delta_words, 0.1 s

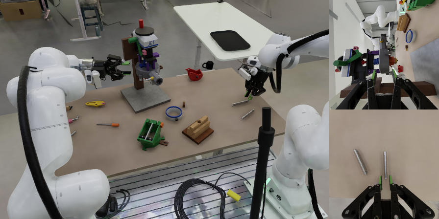R 451 793 1000, -25 96 -9, -36 0 93, 25. L -178 624 1013, 100 -1 -4, 1 100 1, 53. Camera 834, 0 66 75, 100 0 0

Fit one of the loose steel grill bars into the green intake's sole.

R left 3 down 10 away 1 tipaway 0 open 1 L right 0 close 1
